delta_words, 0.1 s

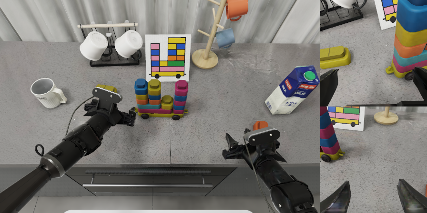R 249 562 266, -17 44 88, 98 -2 20, 63. L -132 576 376, 19 55 81, 96 8 -28, 90. Camera 697, 1 84 55, 100 -1 0

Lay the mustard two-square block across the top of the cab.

R open 1 L left 14 down 3 away 21 tipaway 2 cw 1 tipright 5 open 1
